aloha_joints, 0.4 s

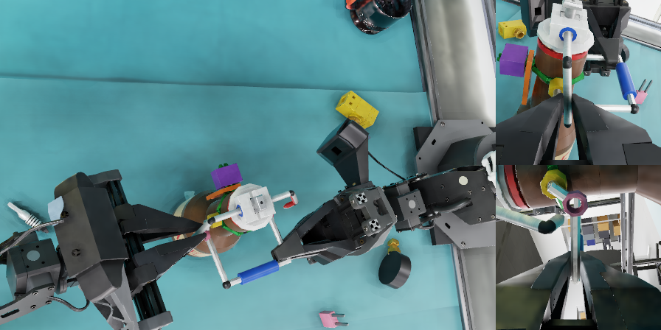R joints 8 9 62 -5 -72 101, -91 -68 143, -25 97 1, -16 -3 -99, 2. L joints -24 4 50 -46 -56 12, -67 35 159, 20 -97 -15, -95 -23 21, 4. Camera -114 199 696, 19 -38 -90, -9 -92 37
[-0.425, 0.066, 0.869, -0.806, -0.971, 0.216, 0.06, 0.135, 0.159, 1.083, -0.095, -1.250, 1.760, 0.03]

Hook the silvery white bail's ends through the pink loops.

[-0.435, 0.150, 0.870, -0.760, -1.141, 0.147, 0.00, 0.135, 0.159, 1.083, -0.095, -1.249, 1.759, 0.00]
